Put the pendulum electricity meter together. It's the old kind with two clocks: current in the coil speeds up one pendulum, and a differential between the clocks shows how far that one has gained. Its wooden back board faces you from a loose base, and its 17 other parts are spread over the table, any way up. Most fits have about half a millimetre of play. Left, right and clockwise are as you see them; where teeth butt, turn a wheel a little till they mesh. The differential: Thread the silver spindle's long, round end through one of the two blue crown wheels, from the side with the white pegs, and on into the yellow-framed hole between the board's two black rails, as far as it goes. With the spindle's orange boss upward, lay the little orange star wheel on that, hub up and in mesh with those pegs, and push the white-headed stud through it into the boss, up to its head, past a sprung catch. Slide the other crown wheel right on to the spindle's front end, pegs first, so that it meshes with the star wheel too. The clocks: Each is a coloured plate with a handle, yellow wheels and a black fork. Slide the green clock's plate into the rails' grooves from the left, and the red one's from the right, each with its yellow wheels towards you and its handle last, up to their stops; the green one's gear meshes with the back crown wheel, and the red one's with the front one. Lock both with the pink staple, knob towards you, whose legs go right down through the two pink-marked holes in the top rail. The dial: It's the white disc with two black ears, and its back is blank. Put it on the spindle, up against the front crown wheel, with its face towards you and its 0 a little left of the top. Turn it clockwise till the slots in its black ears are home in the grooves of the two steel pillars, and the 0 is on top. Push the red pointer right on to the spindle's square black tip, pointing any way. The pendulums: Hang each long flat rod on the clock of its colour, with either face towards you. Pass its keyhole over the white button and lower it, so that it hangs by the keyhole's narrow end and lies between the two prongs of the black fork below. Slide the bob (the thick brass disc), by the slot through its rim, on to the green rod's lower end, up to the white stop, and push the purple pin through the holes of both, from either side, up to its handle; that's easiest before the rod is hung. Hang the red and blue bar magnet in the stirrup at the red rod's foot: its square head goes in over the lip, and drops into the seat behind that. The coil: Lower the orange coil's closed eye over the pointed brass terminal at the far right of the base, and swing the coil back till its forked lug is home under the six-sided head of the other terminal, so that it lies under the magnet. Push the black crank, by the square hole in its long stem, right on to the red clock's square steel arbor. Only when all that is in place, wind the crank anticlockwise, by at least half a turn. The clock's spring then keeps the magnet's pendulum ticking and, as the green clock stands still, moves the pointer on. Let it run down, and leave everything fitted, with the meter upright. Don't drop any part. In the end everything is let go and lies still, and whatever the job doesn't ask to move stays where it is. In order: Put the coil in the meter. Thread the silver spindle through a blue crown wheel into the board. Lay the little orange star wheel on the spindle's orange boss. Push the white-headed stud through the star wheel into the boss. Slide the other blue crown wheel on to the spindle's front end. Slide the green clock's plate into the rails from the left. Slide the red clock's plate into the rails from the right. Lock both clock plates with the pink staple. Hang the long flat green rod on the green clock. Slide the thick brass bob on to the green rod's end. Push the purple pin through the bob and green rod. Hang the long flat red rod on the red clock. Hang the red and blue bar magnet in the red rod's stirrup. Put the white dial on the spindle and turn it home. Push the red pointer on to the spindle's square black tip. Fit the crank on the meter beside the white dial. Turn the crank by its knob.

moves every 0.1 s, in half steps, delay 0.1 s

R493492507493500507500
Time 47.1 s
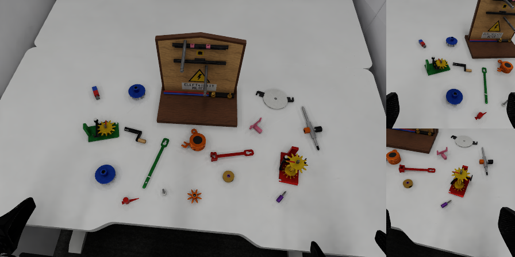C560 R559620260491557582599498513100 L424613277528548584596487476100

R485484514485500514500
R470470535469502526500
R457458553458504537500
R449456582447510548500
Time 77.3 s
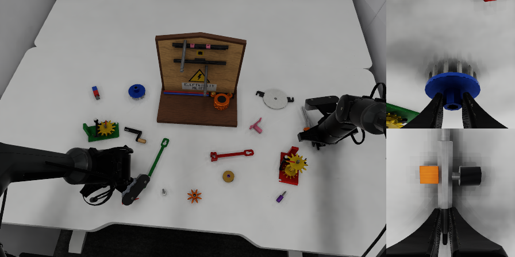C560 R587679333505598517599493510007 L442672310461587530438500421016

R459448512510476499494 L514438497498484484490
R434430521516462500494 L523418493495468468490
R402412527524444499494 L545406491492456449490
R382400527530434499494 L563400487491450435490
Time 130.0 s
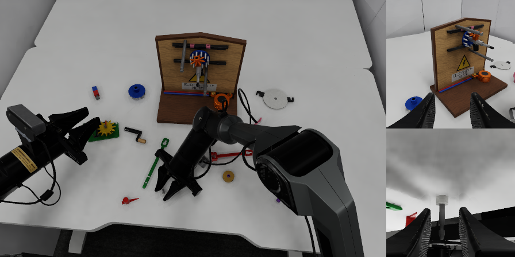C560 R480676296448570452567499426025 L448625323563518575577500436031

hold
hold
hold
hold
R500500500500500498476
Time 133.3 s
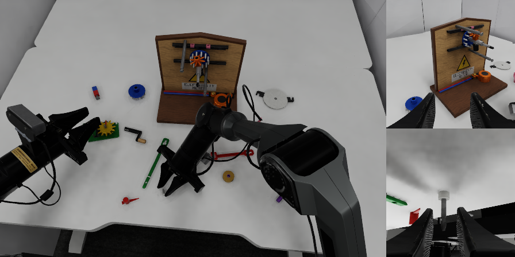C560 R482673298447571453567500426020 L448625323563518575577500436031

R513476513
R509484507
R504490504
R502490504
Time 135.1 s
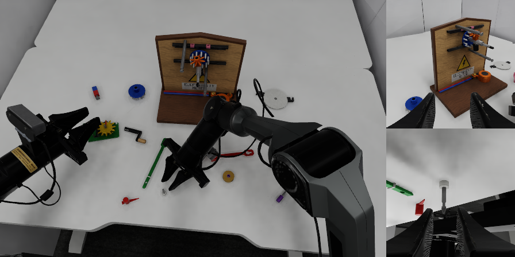C560 R484669300445571456563500422020 L448625323563518575577500436031

R496506500
R496504498
R498504498
hold
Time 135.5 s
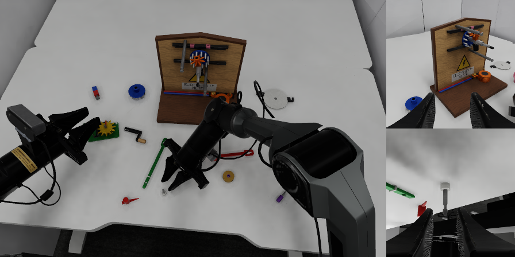C560 R484670300444571457561500421020 L448625323563518575577500436031

hold
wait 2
R491508495500492500500
R487516489500486500500
R482520486500482500500
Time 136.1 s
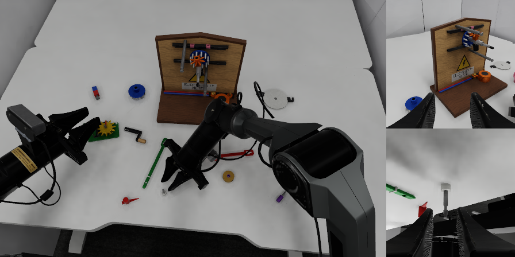C560 R484670300444571457561500420020 L448625323563518575577500436031

R484520482498480498500
R490516483498484498500
R495514487498488500500
R495514487498492500500
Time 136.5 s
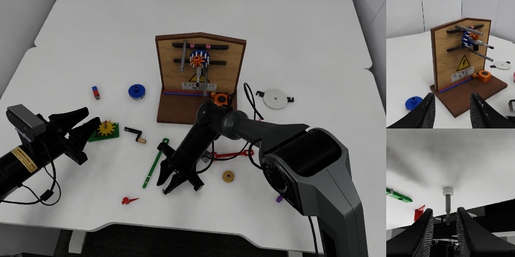C560 R481672298447571454565500424020 L448625323563518575577500436031

R493516487500494500500
R488518485
R491516489
R495514490
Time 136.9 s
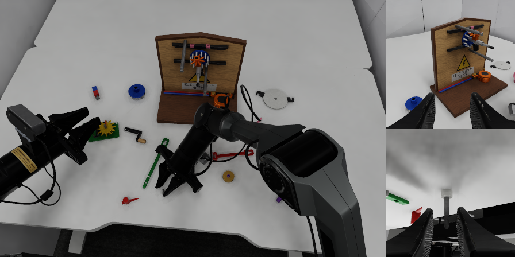C560 R480674297447571453566500425020 L448625323563518575577500436031

R497512492
R499510494
R499510494
R499508494
R497506494
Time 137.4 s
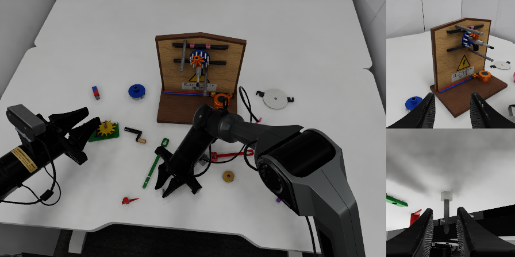C560 R480675297448571453567500426020 L448625323563518575577500436031

R498504496
hold
hold
hold
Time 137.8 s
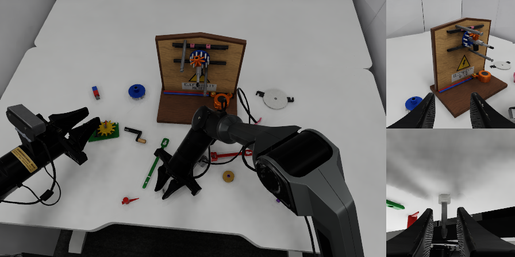C560 R480675296448571452567499426020 L448625323563518575577500436031

hold
R500498502500500500479
R500500500500500500479
R500500500500500500492
hold
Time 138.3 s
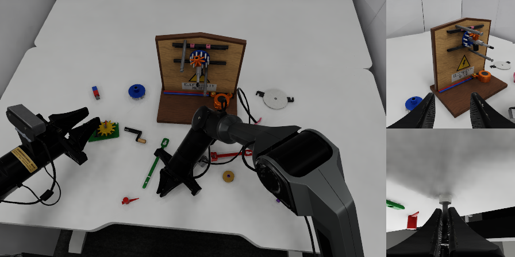C560 R480675296448571452567499426004 L448625323563518575577500436031

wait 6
R500500500500500500518
R500500500500500500518
R500498500500500500513
hold
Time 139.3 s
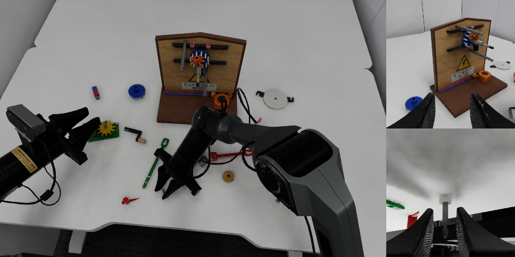C560 R480675296448571452567499426020 L448625323563518575577500436031

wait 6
R507490507
R513482513
R518476518500498500500
R522472520
R520478516
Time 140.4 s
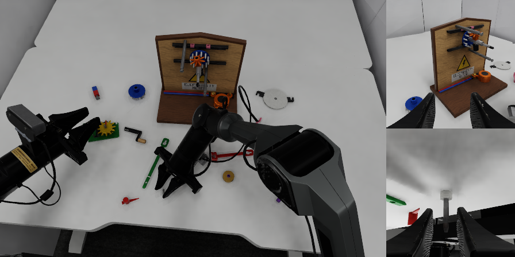C560 R480674297448571451568500427021 L448625323563518575577500436031

R513486511
R509492505
R507494505
R507494505
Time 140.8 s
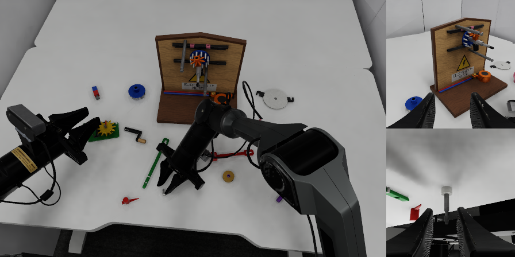C560 R482672298449571451569500427021 L448625323563518575577500436031

R506494503
R506494503
R504496504
hold
hold
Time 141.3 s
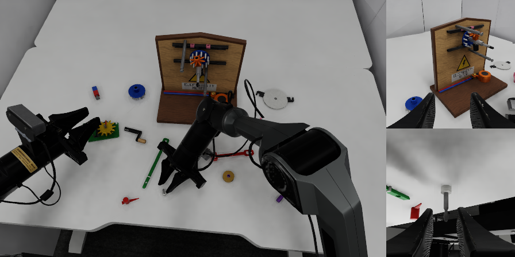C560 R482671299449571451568500427021 L448625323563518575577500436031

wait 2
R502492502500506500500
R506484503500512500500
R508490503500518500500
R508500503498522500500
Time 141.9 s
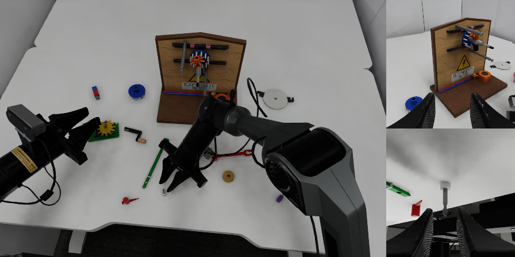C560 R483669299448571453567500426021 L448625323563518575577500436031

R502508504498518500500
R500508504500512500500
R498504502500508500500
R498504502
